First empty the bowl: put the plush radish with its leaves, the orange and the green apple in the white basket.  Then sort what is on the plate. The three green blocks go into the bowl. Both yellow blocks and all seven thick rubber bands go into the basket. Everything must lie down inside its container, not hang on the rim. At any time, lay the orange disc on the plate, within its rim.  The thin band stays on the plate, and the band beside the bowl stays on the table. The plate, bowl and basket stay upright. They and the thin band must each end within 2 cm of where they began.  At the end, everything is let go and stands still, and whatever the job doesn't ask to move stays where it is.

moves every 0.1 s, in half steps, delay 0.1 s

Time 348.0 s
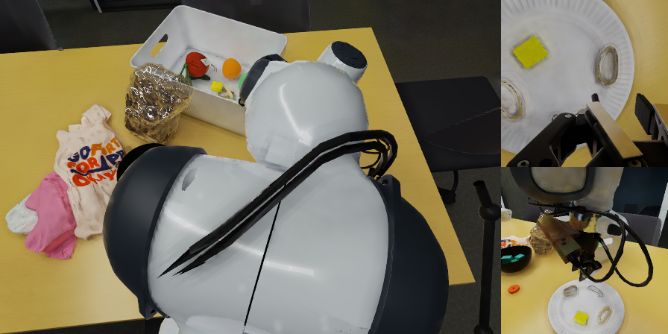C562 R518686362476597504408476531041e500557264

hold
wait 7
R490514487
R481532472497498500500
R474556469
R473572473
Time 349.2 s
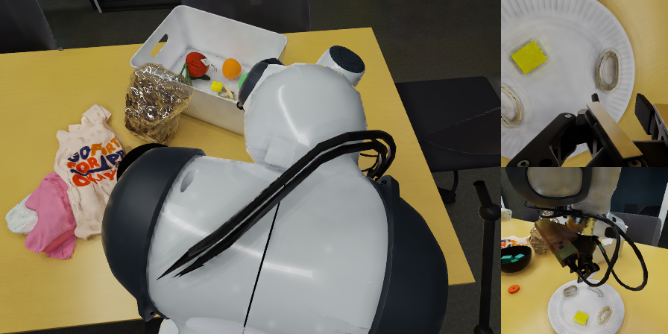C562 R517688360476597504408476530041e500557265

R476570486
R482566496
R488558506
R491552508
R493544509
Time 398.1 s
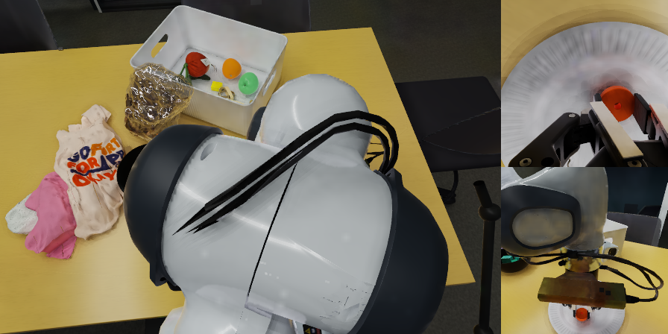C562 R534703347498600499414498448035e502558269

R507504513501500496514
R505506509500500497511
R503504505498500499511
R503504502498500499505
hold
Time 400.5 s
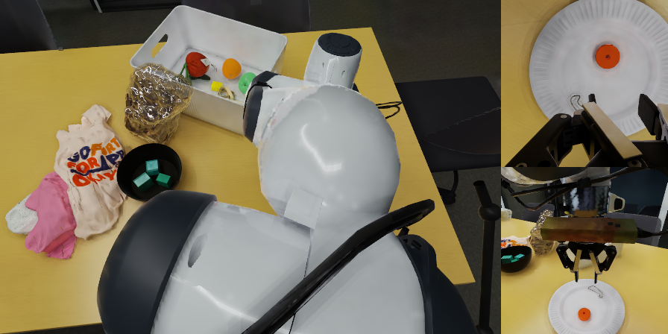C562 R531678355499600501415499448047e502556254

R502468497
R506490492
R506500489
R507500491
R506498492
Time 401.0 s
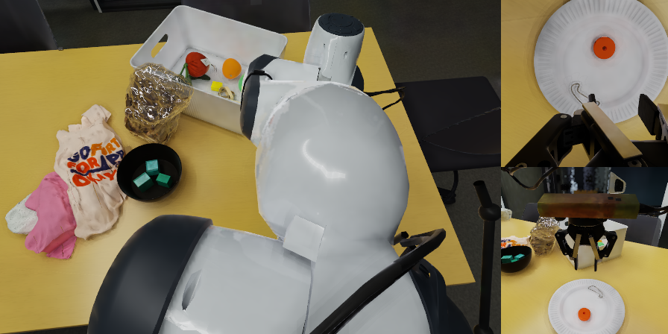C562 R530672356499600500415499448047e502556250

R505498497
R504498498
hold
hold
hold
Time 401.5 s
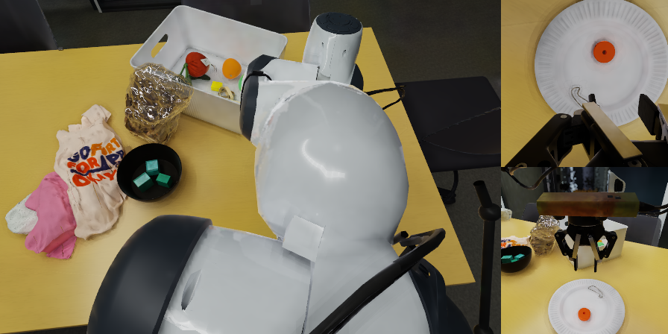C562 R530672356500600499415500448047e502556250

hold
hold
hold
hold
hold
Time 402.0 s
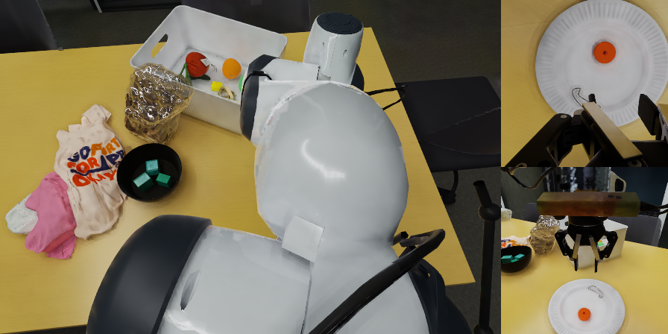C562 R531671355500600499415500448047e502556250

hold
hold
hold
hold
hold
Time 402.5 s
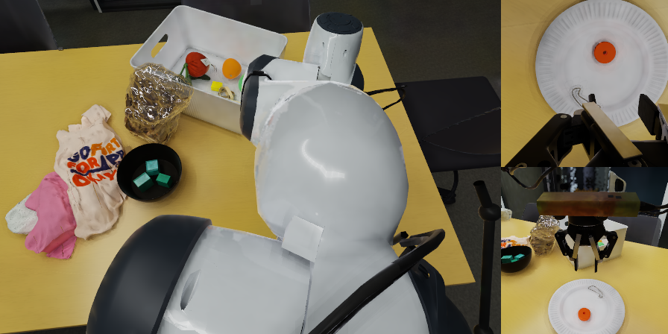C562 R531671355500600499415500448047e502556250

hold
hold
hold
hold
hold
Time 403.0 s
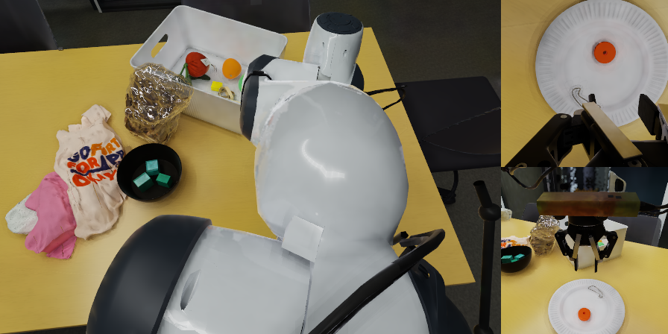C562 R531671355500600499415500448047e502556250

done
